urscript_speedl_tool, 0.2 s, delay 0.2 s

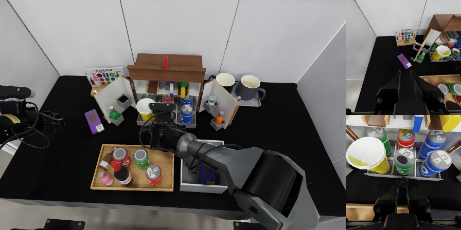R -28 570 349, -1 78 63, 100 0 2, 14. L -340 416 281, 3 73 68, 100 0 -5, 23. Camera 638, 0 82 57, 100 0 0

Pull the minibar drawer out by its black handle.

speedl(in_tool([-0.029, -0.004, -0.027, 0.01, -0.03, -0.01]), a=5) # right
rq_move(255) # right
speedl(in_tool([0.000, 0.000, 0.000, 0.00, 0.00, 0.00]), a=5) # left
rq_move(193) # left
